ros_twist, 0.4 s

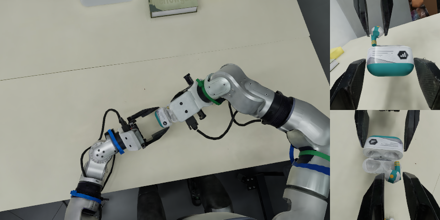R 317 -10 145, 5 54 -84, 88 38 30, 18. L 296 37 114, 30 -95 -1, -89 -28 -37, 53. Camera 157 56 747, 25 -6 -97, -20 -98 0

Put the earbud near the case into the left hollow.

right_twist: {linear: {x: -0.002, y: 0.002, z: 0.000}, angular: {x: 0.00, y: 0.01, z: 0.01}}
right_gripper: {position: 0.012}
left_twist: {linear: {x: 0.000, y: 0.000, z: 0.000}, angular: {x: 0.00, y: 0.00, z: 0.00}}
left_gripper: {position: 0.013}
